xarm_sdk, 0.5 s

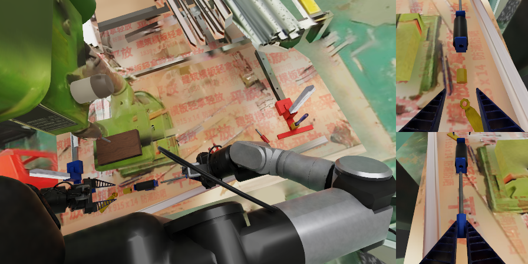R 179 -159 53, 7 76 -65, 100 -10 -1, 16. L 215 144 47, -9 -76 -64, -99 12 0, 53. Camera 74 -247 843, 31 1 -95, -31 -94 -11
right.set_servo_cartesian([178.9, -159.1, 53.0, -179.2, -49.6, 83.8])
right.set_gripper_position(129)
left.set_servo_cartesian([214.7, 143.8, 46.8, 179.8, -49.9, -96.8])
left.set_gripper_position(432)

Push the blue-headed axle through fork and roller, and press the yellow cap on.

right.set_servo_cartesian([178.9, -159.5, 53.0, -179.3, -49.2, 83.4])
right.set_gripper_position(0)
left.set_servo_cartesian([210.2, 118.1, 23.1, 179.8, -49.8, -96.8])
left.set_gripper_position(427)
